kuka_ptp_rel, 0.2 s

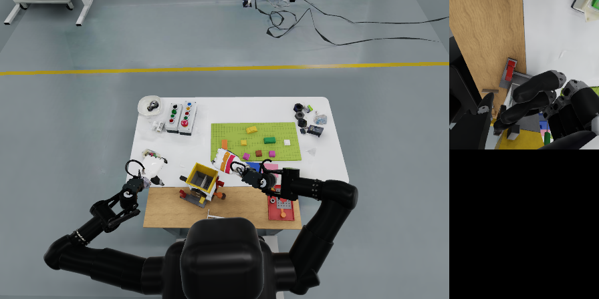R joints 110 -35 -24 109 -104 -4 -15, 416 -16 267, 14 18 -97, 22 95 21, 31, tips -71 110 181, -80 170 201, -69 120 145, -87 120 134, -108 124 126. L joints -42 69 -39 -120 89 -21 30, 393 248 206, -2 -35 -94, 100 -6 0, 90, tips -2 116 175, -3 226 176, 17 143 132, 32 153 122, 53 161 116. Camera 17 -17 1193, 45 -1 -89, -1 -100 0

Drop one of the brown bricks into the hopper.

R: PTP_REL {A1 0.07, A2 5.24, A3 2.49, A4 -1.89, A5 -1.84, A6 -2.91, A7 1.56}
R: GRIP(16.3)
L: GRIP(94.0)
